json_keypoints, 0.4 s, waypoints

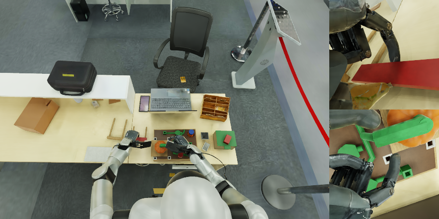R 400 10 152, -3 71 -70, 99 13 9, 38, tips 26 105 128, 18 150 137, 2 107 74, -20 110 78, -39 109 74. L 490 247 22, -3 0 -100, -100 2 3, 29, tips 56 -112 115, 58 -148 129, 28 -105 68, 7 -114 72, -12 -119 68. Camera 79 48 1291, 46 -1 -89, -4 -100 -1
{"right": {"points": [403.6, -75.2, 236.3, 371.3, 6.4, 149.4, 428.8, 13.9, 154.6], "thumb": [26.0, 105.5, 127.7], "index": [18.2, 149.7, 136.7], "middle": [2.0, 107.0, 74.1], "ring": [-19.5, 109.9, 77.7], "little": [-39.4, 108.5, 74.1]}, "left": {"points": [493.5, 246.9, 142.3, 465.7, 247.9, 23.0, 514.5, 246.8, 21.7], "thumb": [55.5, -112.1, 114.7], "index": [58.3, -147.9, 129.1], "middle": [28.4, -105.1, 67.7], "ring": [7.3, -114.3, 71.9], "little": [-12.5, -119.5, 68.1]}}

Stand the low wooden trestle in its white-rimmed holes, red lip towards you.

{"right": {"points": [403.6, -75.2, 236.3, 369.2, 6.1, 149.2, 431.0, 14.1, 154.9], "index": [18.2, 149.3, 136.6], "middle": [2.0, 107.0, 74.0], "ring": [-19.5, 109.9, 77.6]}, "left": {"points": [493.5, 246.3, 154.0, 480.0, 247.0, 34.3, 500.0, 246.5, 33.8], "thumb": [55.5, -112.0, 114.8], "index": [58.3, -147.8, 129.1]}}
